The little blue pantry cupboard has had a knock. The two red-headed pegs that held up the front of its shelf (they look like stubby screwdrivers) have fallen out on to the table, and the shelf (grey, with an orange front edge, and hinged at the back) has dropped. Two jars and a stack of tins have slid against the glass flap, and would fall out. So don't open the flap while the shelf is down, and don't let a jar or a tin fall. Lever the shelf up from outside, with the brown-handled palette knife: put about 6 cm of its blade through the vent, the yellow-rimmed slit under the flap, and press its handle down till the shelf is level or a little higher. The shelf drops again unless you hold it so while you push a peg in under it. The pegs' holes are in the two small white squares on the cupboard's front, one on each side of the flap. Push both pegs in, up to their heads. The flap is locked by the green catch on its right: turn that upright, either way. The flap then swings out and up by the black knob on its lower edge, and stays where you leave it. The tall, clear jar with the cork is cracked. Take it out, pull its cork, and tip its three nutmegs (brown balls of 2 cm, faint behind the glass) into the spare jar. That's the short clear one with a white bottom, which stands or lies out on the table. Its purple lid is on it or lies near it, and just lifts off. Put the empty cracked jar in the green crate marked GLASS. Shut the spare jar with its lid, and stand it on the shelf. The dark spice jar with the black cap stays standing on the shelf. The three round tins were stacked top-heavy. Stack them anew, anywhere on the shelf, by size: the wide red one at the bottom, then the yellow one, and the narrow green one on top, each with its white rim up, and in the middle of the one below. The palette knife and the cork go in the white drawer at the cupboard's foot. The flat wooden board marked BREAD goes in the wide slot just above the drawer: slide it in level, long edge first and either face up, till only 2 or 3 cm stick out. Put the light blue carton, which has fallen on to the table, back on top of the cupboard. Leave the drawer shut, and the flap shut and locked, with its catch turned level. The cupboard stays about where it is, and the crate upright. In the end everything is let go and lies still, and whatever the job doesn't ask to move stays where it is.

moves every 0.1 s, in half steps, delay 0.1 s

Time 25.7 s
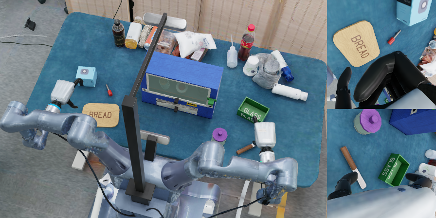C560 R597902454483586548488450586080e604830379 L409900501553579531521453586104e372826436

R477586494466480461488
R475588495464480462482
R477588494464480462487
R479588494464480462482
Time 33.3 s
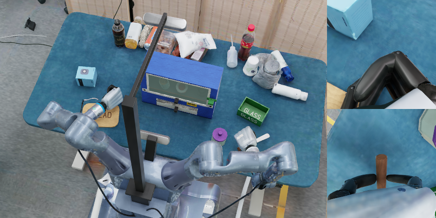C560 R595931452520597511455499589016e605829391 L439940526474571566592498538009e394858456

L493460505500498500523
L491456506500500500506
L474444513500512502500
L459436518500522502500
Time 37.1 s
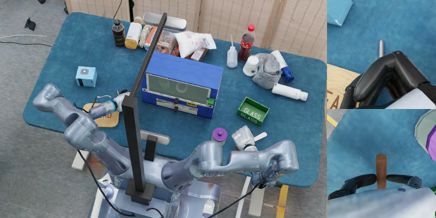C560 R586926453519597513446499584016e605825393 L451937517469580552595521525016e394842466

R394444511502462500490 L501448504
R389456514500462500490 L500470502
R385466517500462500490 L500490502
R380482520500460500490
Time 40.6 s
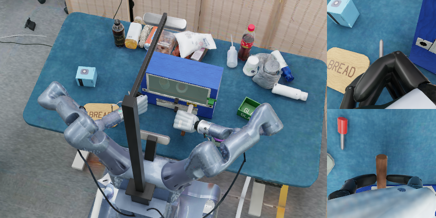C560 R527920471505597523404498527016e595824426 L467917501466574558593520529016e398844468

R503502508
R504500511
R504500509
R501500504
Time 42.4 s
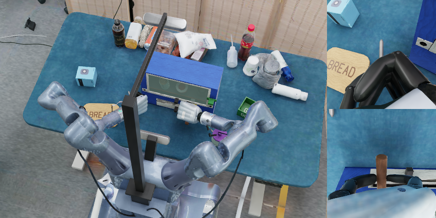C560 R531923485510592539403500526016e592830428 L467917501466574558593520529016e398844468

R498516502530504495490
R499516504530502495490
R499514504531502494490
R499512504530502495490
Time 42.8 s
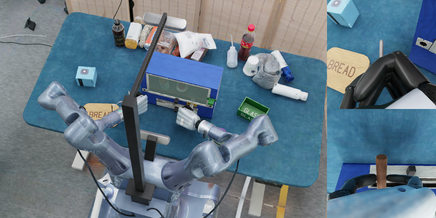C560 R532927486516580558403500526016e594843421 L467917501466574558593520529016e398844468

R499512506528502495490
R501512506524500496490
R501510506520500496490
R503508504515500495490
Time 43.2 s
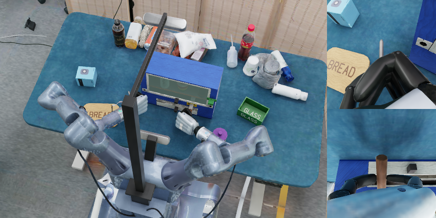C560 R532929487519567571403499526016e592852417 L467917501466574558593520529016e398844468

R503506504511502496490
R502504502506502499490
hold
hold
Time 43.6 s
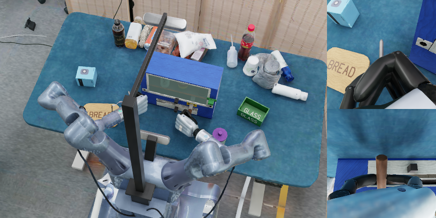C560 R531930488520564575404499526016e591856415 L467917501466574558593520529016e398844468

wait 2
L503498495501508492490
L507496493501516484490
L503496493503522485490
L505494493503522485490
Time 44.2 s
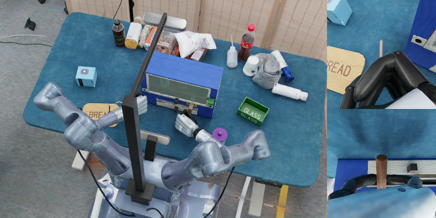C560 R531930487520564575404499526016e591856415 L469917499479577560597510521016e394842466

L507494493503522485490
L507494493503522483490
L505494493505522483490
L505494493505522485490
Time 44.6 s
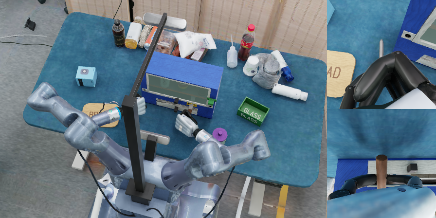C560 R531930487520564575404499526016e591856415 L471916498499579562600497506016e391839464

L511492492506530477490
L517490491506540468490
L523490494508540468490
L526488499506536468490
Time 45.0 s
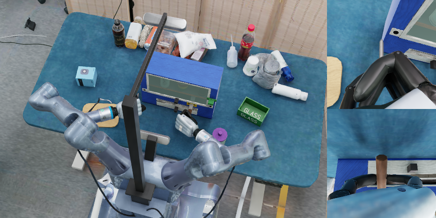C560 R531930487520564575404499526016e591856415 L473915497529575560596477483016e393842465

L520490511505520481490
L516494519505508495490
L508498513
L503498506
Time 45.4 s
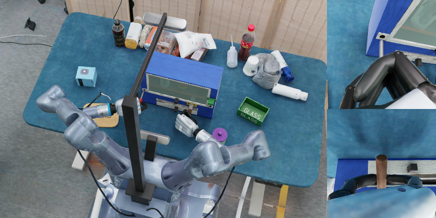C560 R532930487520564575404499526016e591856415 L476914499540571558592470474016e398847466

hold
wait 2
L501498504
L501500504
hold
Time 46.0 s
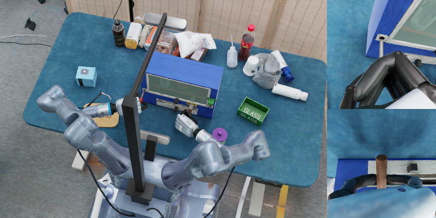C560 R532930487520564575404499526016e591856415 L476914499540571558592470474016e398847467

hold
L505498513
L505498517
L505498513
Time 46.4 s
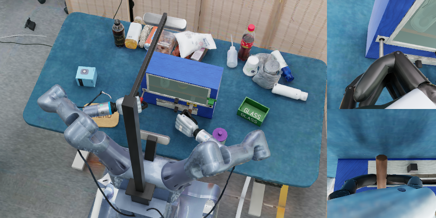C560 R532930487520564575404499526016e591856415 L477914501540571558592469474016e399848467

L501500508
L502500510
L502498510
L502498510
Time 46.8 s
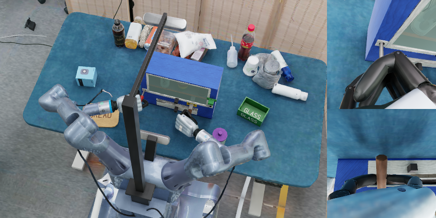C560 R532930487520564575404499526016e591856415 L477914502540571558591469474016e400848467

L502500510
L501500508
L501500506
L501500508
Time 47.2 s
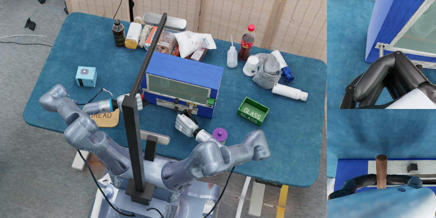C560 R532930487520564575404499526016e591856415 L478914504540571558591469474016e400848468

L502500510
L500500500
L500500500
hold
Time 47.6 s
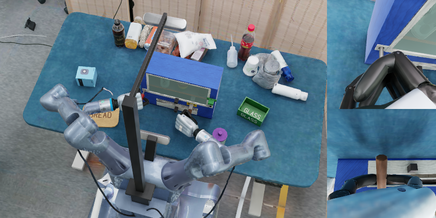C560 R532930487520564575404499526016e591856415 L478914504541571558591469474016e401848468

hold
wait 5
L501500504
hold
hold
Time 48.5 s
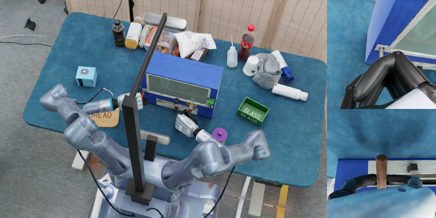C560 R532930487520564575404499526016e591856415 L478914505540571558592469474016e401848468

hold
L505500513
L505500515
L504498509
L503500506
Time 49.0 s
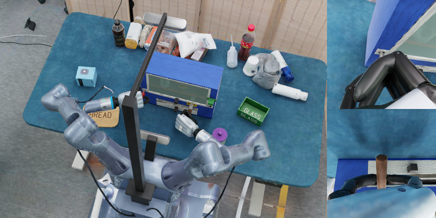C560 R532930487520564575404499526016e591856415 L479914507540571558592470474016e402848469

L503500506
L503500506
L503500508
L503498508
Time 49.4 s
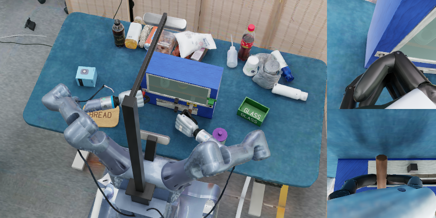C560 R532930487520564575404499526016e591856415 L479914508540571558592470474016e402849469

L503498508
L503500506
L503500506
L503500506
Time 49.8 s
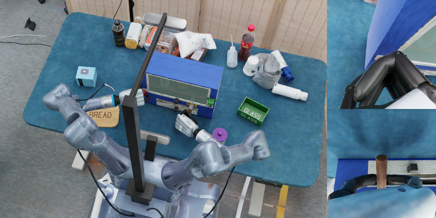C560 R532930487520564575404499526016e591856415 L479914510540571558592470474016e403849469

L503498508
L503498508
L503500508
L501498506
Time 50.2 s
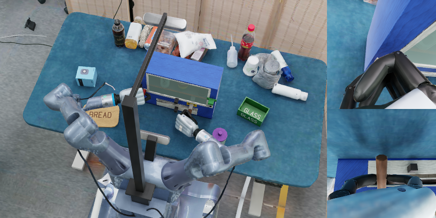C560 R532930487520564575404499527016e591856415 L480914511541571558591469474016e404849469

L497496505
L495494505504498499490
L495496505
L497496505
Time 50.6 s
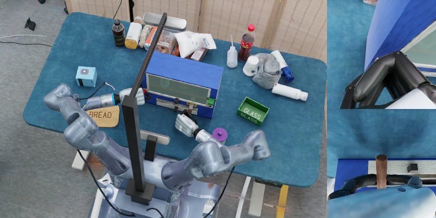C560 R532930487520564575404499527016e591856415 L480914511540571558591469473016e404849469

L501498506500500500490
L503498508
L501498506
L499498506
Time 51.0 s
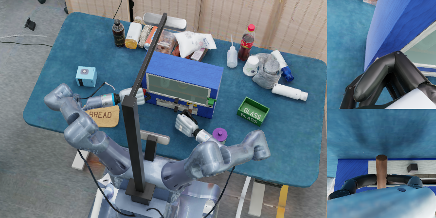C560 R532930487520564575404499527016e591856415 L480914511541571558591469473016e404849469

L497498505
L497496505
L500500500
hold
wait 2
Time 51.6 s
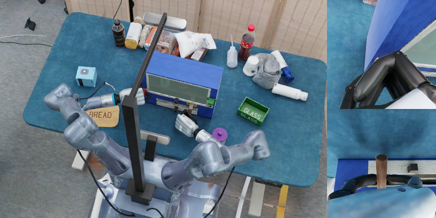C560 R532930487520564575404499527016e591856415 L480914511540570558591470473016e404849469

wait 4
L500500500498502500517
L500500500498502500517
L500500500500500500513
L500500498500500500505
hold
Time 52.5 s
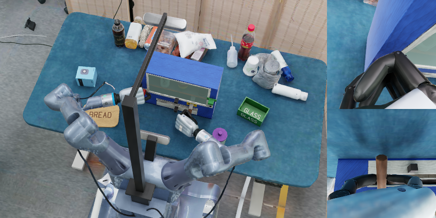C560 R532930487520564575404499527016e591856415 L480914511540571558591469474021e404849470

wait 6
R500498498494500501490
R500494498488500502490
R499492496483500505490
R499488496479500506490
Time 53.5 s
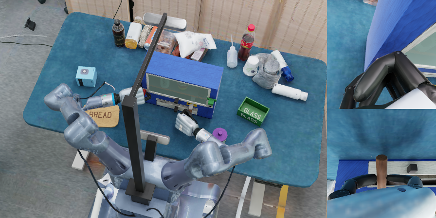C560 R531929487518569570404499527016e592851417 L480914511541571558591469474021e404849469

R499486494473498507490
R497482494469498508490
R497480494463498509490
R497478494459498510490
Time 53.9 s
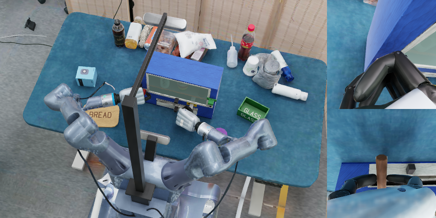C560 R531925486512585551404497528016e594840422 L480914511541571558591469474021e404849469

R499480494463496507490
R499480494465496507490
R499484496472496505490
R497486496478496504490
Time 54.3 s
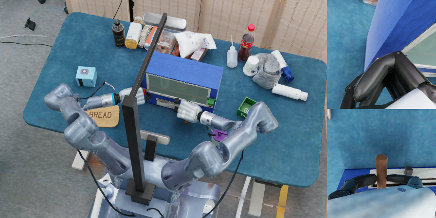C560 R531921486506596527404498529016e592826429 L480914511541571558591469474021e403849469

R489492474488496502490 L495496483
R483498452 L488490466
R479502439 L502500455503500506500
R481500442 L518510452508500511500
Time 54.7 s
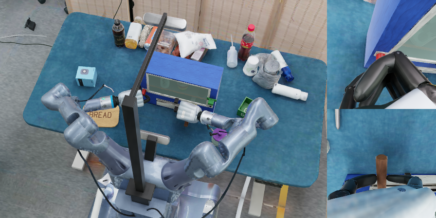C560 R530920479505597523404499528016e592823429 L479913505539570559592471473022e402848469

R479500439 L561534456514500520505
R478500437 L592552467519500527505
R484490438 L614554467520500529506
R491480441 L614554469522500529505
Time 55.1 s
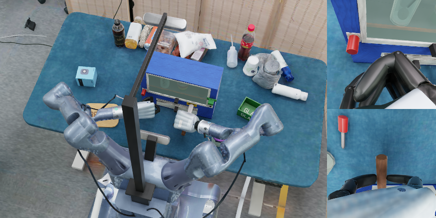C560 R527920467505597523404499527016e596821423 L495922498527566571595493470023e406851470

R520438454 L613556473519500527505
R548400463 L610560480517500527500
R536428487 L575546496507498517500
R508474497504496499490 L539532515499498506500
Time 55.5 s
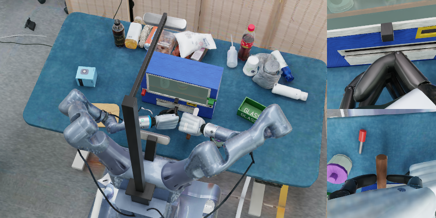C560 R534907461505597522404499529016e598811417 L515932494516560579594514470024e416860469

R493496495 L516520532
R491496496 L514512530
R491496498 L510506521
R491496496 L506504513
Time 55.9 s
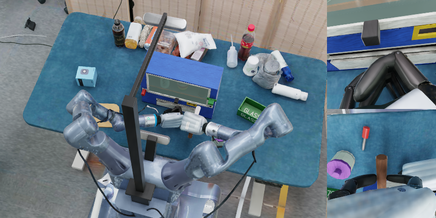C560 R534907461505597522404499528016e598808416 L517936501515559579594515471024e422861469

R491496496 L505502505500500500478
R491496496 L504500501502500500478
R493498497 L502500502500500500490
R493498497 L500498502500500500493
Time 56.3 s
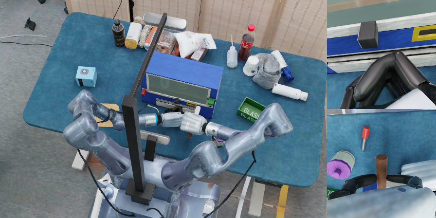C560 R533907461505597522404499528016e598808416 L517936501515559579594516471017e423861470

R493498497 L502498502500500500493
R493498497 L502498502502500500493
R493498497
R493498497
R493498497
R493498497
R493498497
R497498496
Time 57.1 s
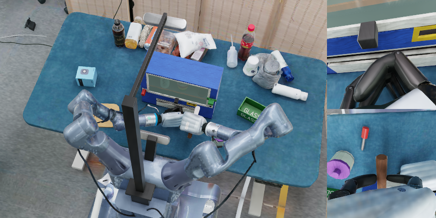C560 R533906460505597522404498528016e598808416 L517936501515559579594516471017e423861470

R498500498
hold
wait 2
L496500491
L493500483
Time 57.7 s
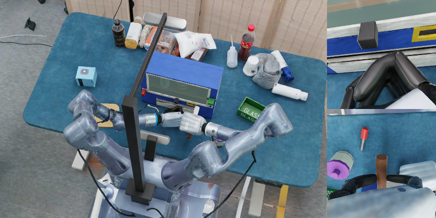C560 R532906460504597522404498527016e598808416 L517936501515559580594516471017e422862469

L487500464
L483500450
L482500444
L482498444
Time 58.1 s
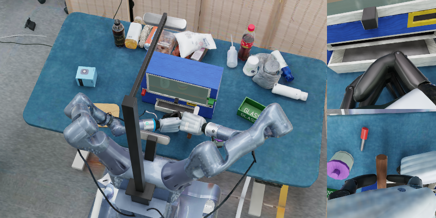C560 R532906460504597522404498527016e598808416 L514936492515558580594516471017e418864466

L482498446
L482498446
L487498462
L492498477
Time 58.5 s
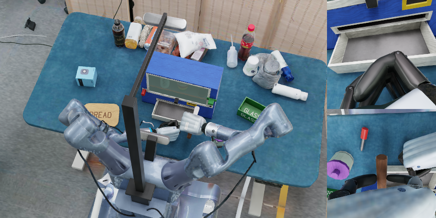C560 R532906460504597522404498527016e598808416 L512936482515559580594517470017e413867462

L496498491498498498516
L498498498498498498516
L498498500498498498507
L497504496498500500505
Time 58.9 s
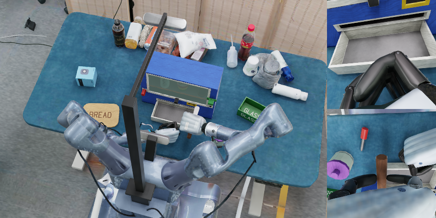C560 R532906460504597522404498527016e598808416 L511936481515558580594516471021e412867461

L497504496
L498504498
L498504498
L498504498
L497504496
L497504496
L498504498
L498504498
L497504496
L497504496
L498504498
L498504498
L497504496
L497504496
L498504498
L498504498
L497504496
L497504496
L498504498
L498504498
L497504496
L497504496
L498504498
L498504498
L497504496
L497504496
L498504498
L493494483
L488486470
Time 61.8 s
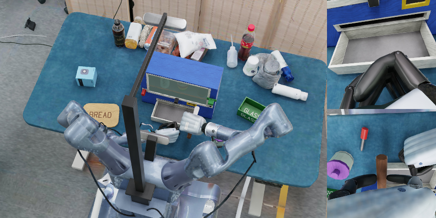C560 R532906460504597522404498527016e597808418 L511934480515558580594516471022e411866461

R494502509502476487490 L460476473490506500500
R487506519504450477490 L434468486486512501500
R491504526508450476490 L429472501492516499500
R491502520507462482490 L437484499493516497500
